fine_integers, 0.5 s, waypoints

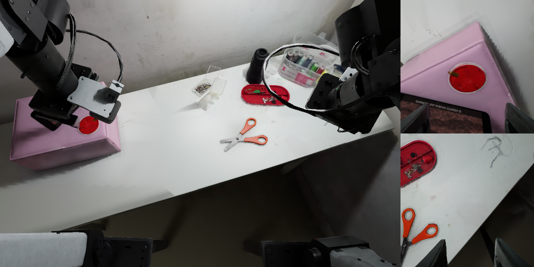R 279 -237 188, 35 -21 -91, -50 -87 0, 40. L 280 267 181, 5 13 -99, -98 22 -2, 64. Camera 48 5 569, 42 3 -91, 2 -100 -2
27862,-23744,18819,28689,-7634,6128,4027,27986,26671,18084,-18893,23514,1086,6372

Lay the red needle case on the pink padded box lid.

27869,-23764,18842,28674,-7633,6144,4158,26870,26312,18705,-19214,23656,1475,6287
